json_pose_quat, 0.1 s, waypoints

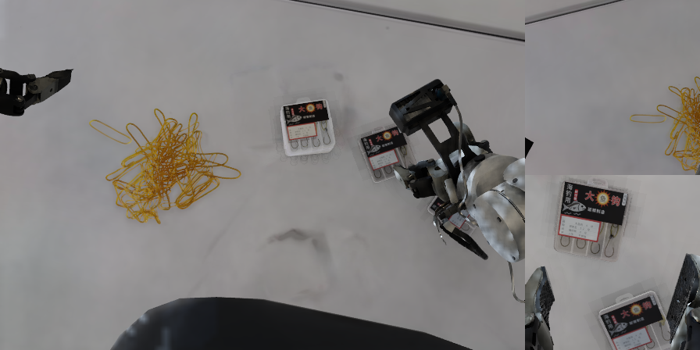R 460 -164 74, 41 34 -85, 65 -76 1, 85. L 458 340 233, 80 -24 -55, -28 -96 0, 120. Camera 175 6 1032, 23 4 -97, 17 -98 0
{"right": {"position": [0.460, -0.164, 0.074], "rotation": [0.090, -0.902, -0.332, -0.261], "gripper": 0.085}, "left": {"position": [0.458, 0.340, 0.233], "rotation": [0.068, 0.873, -0.125, 0.467], "gripper": 0.120}}

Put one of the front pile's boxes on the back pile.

{"right": {"position": [0.466, -0.151, 0.074], "rotation": [0.088, -0.909, -0.308, -0.267]}}
